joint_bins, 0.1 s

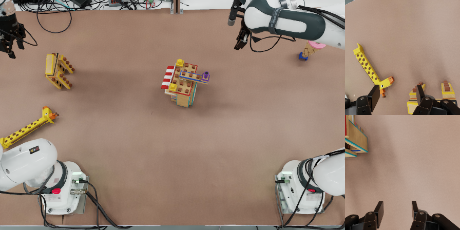R joints 24 10 -1 -113 8 127 -54, 552 -260 236, 3 12 -99, 96 -29 -1, 50. L joints 27 6 -19 -109 20 98 -77, 487 690 275, -31 24 -92, 93 -14 -35, 64. Camera -89 23 1038, 35 1 -94, 0 -100 -1

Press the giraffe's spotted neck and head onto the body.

126 129 126 127 127 128 124 140 130 126 130 123 129 130 122 180
